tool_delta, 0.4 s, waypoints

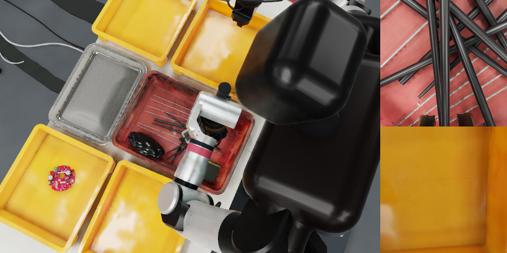R 187 948 606, 2 100 2, 50 -3 87, 45. L 72 1028 232, 0 100 1, -48 -1 88, 15. Camera 1104, 0 97 22, 100 0 0

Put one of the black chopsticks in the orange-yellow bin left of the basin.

L504500531500500500499
